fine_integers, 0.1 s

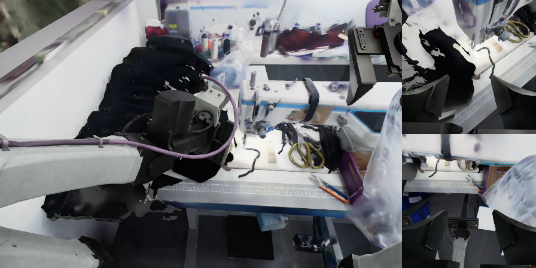R 273 -273 304, 44 1 -90, 1 -100 -1, 87. L 320 13 134, 74 -54 -40, -59 -81 -2, 81. Camera -80 6 550, 70 8 -71, 8 -100 -4
27347,-27310,30381,-30505,-174,-7127,8699,31970,1313,13446,22614,-7537,14906,8083

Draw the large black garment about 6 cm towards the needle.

27337,-27301,30392,-30502,-176,-7130,8700,31234,4450,14161,23911,-6359,14630,8685
